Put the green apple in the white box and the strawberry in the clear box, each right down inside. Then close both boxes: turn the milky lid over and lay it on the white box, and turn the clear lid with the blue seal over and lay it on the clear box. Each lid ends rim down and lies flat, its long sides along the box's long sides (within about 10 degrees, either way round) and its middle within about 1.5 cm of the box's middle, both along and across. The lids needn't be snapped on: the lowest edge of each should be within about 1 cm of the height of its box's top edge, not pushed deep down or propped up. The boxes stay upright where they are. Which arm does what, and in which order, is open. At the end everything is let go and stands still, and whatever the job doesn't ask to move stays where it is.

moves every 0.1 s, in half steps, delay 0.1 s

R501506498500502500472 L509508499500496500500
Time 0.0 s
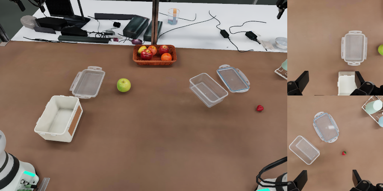C551 R646602430501600499597498475089e636551313 L378604455501600505599500488089e366551333

R502514494500504500472 L517516496500494500500
R507534490500510500472 L539536495500484500500
R511550485502516501487 L560552493501476498500
R513560479503522499500 L575562492503472499500
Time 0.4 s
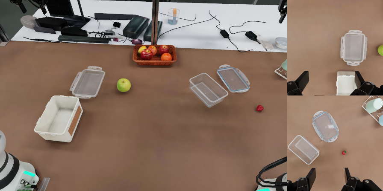C551 R646604430501600498596498474061e636550313 L380607454501600504600500492089e366551333

R514566471503524499500 L578566490503470499500
R514564462504524500500 L577566487503470499500
R513560460504524500500 L568562488503470499500
R513560458504524500500 L566562487503470499500
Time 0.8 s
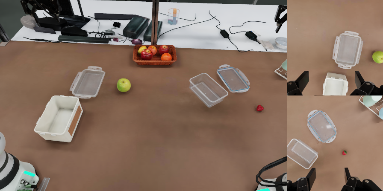C551 R648615428501600497593498464060e636550311 L392617453501600503600498507089e368551333

R513562458504526500500 L566562489504470500500
R513560460504526500500 L565560490504472500500
R514562462504526500500 L567562489504472502500
R514562462504526500500 L568562492502470501500
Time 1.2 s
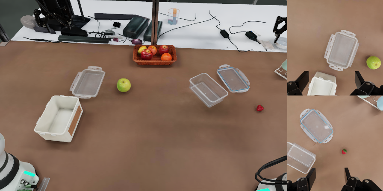C551 R650626424501600497589498454060e636549308 L402627450502600504598497521089e369551333

R513560464506524500500 L566562493504470502500
R513560464506524500500 L566564498504470502500
R512560462506526500500 L566564498504470502500
R511558463504526500500 L564562497504472502500
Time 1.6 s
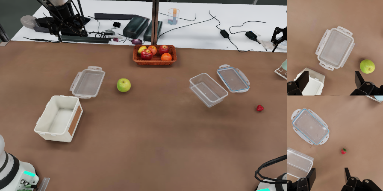C551 R653637421501600497583498444060e636549305 L413636448503600504593496536089e371551334

R511558463504526500500 L564562497504472502500
R510558465504524500500 L566564498504472502500
R512556466504524500500 L564562497504472502500
R512558466504524500500 L566562498504472502500
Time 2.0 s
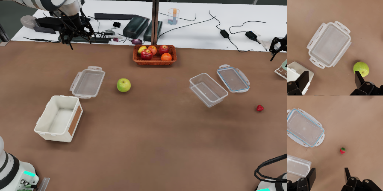C551 R654647417501600497576498435060e636549304 L423646447503600504587496549089e373553338

R512558466506526500500 L569564496504470502500
R511558468506526500500 L566562498504472502500
R511558468504526500500 L568564498504472502500
R511558468504526502500 L568564498504470502500
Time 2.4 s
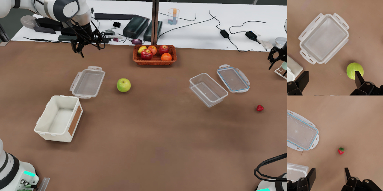C551 R656658414500600497569498427060e636549304 L433656445502600504579496561089e376555342

R512558472504524502500 L568562498504472500500
R513560475504526502500 L570562499504472500500
R512564477504526502500 L572562500504472500500
R510566481504526502500 L570562499504472500500
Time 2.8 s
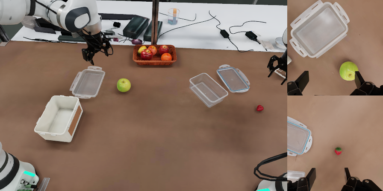C551 R658667409500600498560498420060e637549305 L443666443502600504569496572089e380558347

R510570482504526502500 L573562502504472500500
R511574485504526502500 L575562503503472499500
R511572485502526501500 L573560507503472499500
R510566487502522501500 L570556510504478500500
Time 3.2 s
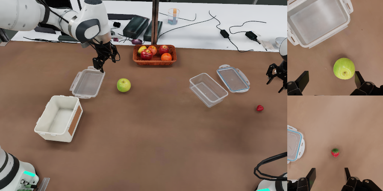C551 R660677406500600498551499414060e637549307 L453676440502600504558495581089e384562351

R508556490502518501500 L559550514504484502500
R507544494502514501500 L550542515504488502500
R506536496504512502500 L541532517504490502500
R505528498504510502500 L533524518506492500500
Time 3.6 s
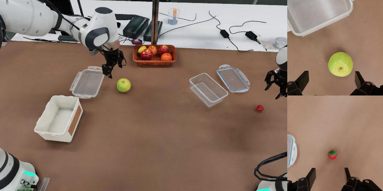C551 R661686404500600498545498411060e639550311 L461684439502600503551496586089e388566356

R503522499504508502500 L527518518506494500500
R503518499502508501500 L523514516506496500500
R500516500502508501500 L520512515506496502500
R500514500504506502500 L520512515506498502500
